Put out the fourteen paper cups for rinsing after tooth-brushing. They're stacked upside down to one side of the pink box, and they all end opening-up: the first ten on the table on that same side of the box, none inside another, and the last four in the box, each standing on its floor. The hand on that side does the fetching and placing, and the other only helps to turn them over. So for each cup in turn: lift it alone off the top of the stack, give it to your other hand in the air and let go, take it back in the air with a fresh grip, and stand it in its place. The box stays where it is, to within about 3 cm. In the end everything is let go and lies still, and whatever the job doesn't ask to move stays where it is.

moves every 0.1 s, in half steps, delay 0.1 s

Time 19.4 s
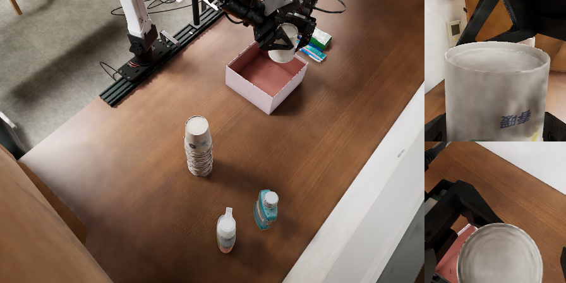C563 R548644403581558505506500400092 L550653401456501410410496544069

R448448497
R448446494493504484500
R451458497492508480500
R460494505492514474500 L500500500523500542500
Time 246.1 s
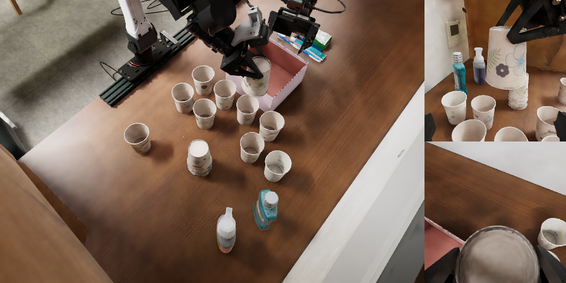C563 R532643377581558487487497401054 L549652401455501411411496545092

R555486575502462496500
R548488571502464496500
R543490572503476497500
R538492569503486497500
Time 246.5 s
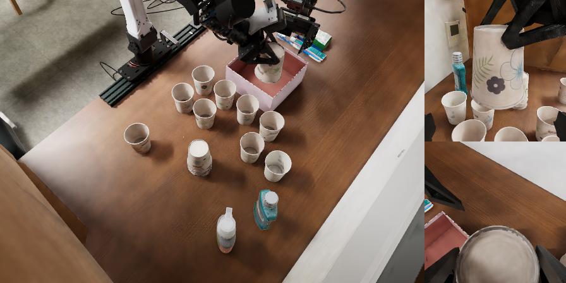C563 R540642386582557501503497400054 L549652401455501411411496545092

R536492567503492497500
R522494540
R512498530
R511500529504506502500
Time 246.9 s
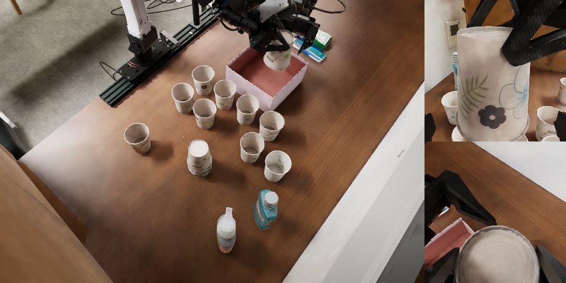C563 R545641395582557504508496400054 L549652401455501411411496545092

R510500534
R506500530
R504500521
R502500520
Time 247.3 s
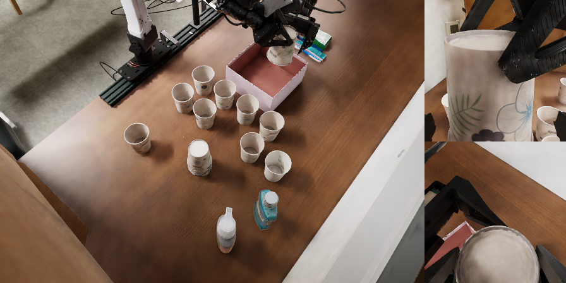C563 R548641399582557504507497400054 L549652401455501411411496545092

R502500523
R501502524
R499502523
R497502517
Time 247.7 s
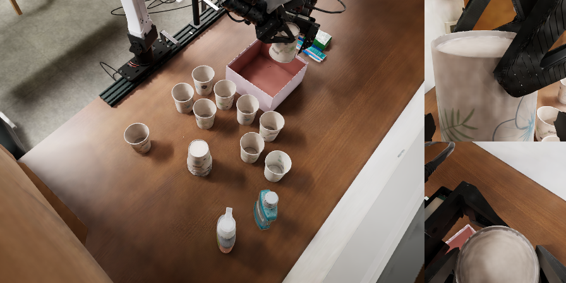C563 R549641401582557504507496400054 L549652401455501411411496545092

R494502511
R493502510
R493502510
R493502510
